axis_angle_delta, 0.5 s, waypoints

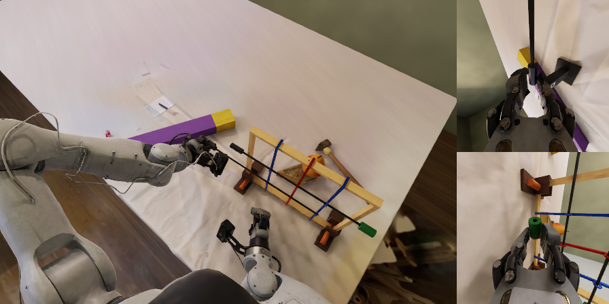R 421 98 64, 75 52 -42, 45 7 89, 22. L 480 380 118, 78 7 -62, -61 -6 -79, 15. Camera 177 17 868, 38 33 -86, 66 -75 0

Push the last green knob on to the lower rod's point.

right position: 4.1 -14.7 2.3; rotation: -0.40 0.05 -0.92 12.0; gripper: 0.0
left position: 0.6 -5.9 0.0; rotation: -0.03 -0.85 0.52 0.4; gripper: 0.0
